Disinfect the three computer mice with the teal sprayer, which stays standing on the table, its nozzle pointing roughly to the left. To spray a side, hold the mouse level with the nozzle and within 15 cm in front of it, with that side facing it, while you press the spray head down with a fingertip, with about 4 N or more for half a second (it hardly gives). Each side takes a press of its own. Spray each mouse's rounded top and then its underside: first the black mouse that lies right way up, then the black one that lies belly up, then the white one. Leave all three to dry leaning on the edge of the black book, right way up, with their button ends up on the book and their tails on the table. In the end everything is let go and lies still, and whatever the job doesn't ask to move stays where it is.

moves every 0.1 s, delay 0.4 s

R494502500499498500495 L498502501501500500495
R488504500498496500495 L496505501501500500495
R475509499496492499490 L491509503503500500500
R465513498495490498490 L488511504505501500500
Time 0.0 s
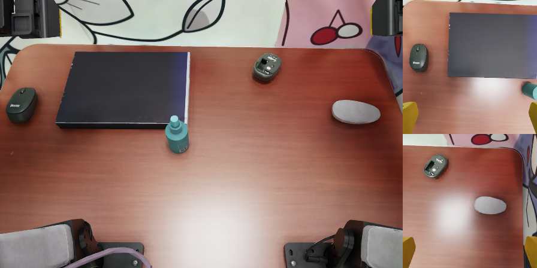C562 R573569328499587549600500502093 L436571328501589545600497502093

R468513498495492498490 L490509502506502500500
R469512497496493498490 L490509502507503500500
R468513498496493498490 L488510503509504500500
R463515498495491498490 L487514504509504500500
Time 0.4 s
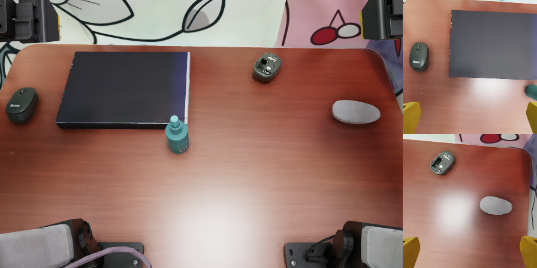C562 R566572328494589545599500512081 L433575329500589545600497505090

R474510500497495498490 L492509502507504500500
R474511501497495498490 L491512503507505499500
R470512501497494498490 L486515505510505500500
R463514501496492498490 L482522506511505500500
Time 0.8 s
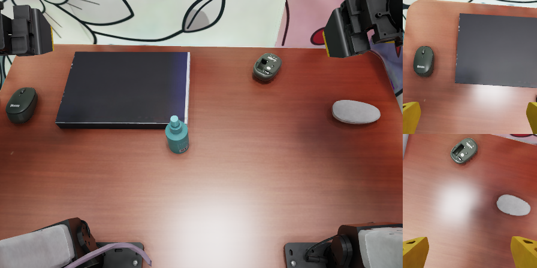C562 R553576326490592539597499525067 L427582331499586550600497506090

R472511501497495498490 L489515503508505500500
R472511501498495498490 L489515504509505500500
R469512500498494498490 L485516507512505500500
R463515499497492497490 L482523505512505500500
